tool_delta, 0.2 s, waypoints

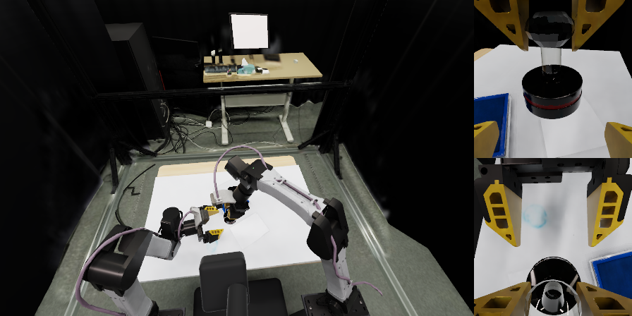R -41 688 352, -46 87 -16, -30 2 95, 31. L -85 743 338, 95 13 29, 30 0 -95, 75. Camera 865, -1 74 67, 100 2 0

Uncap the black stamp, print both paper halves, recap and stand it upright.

R500500500500500500469 L496500530501499499493
